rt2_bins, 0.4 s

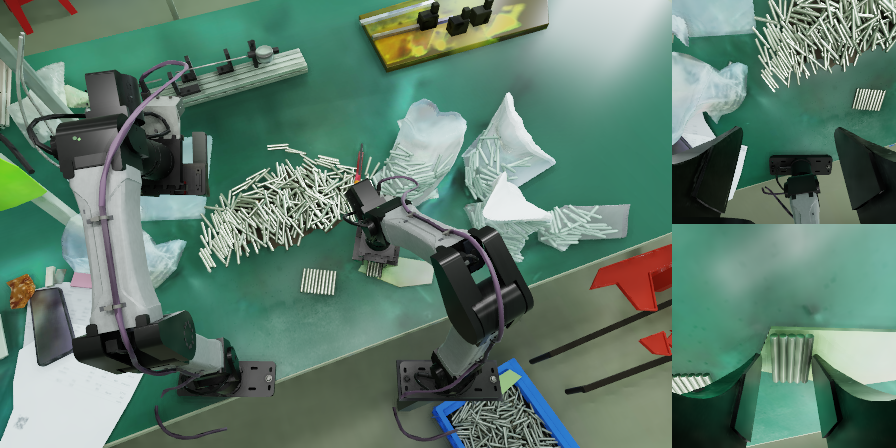R 262 -84 21, 24 -2 -97, -16 -99 -2, 47. L 280 274 310, 48 -1 -88, -1 -100 1, 87. Camera -105 -15 913, 46 2 -89, 1 -100 -2

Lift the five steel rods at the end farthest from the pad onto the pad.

0 137 134 168 146 97 126 118 128 128 128 128 128 128 0
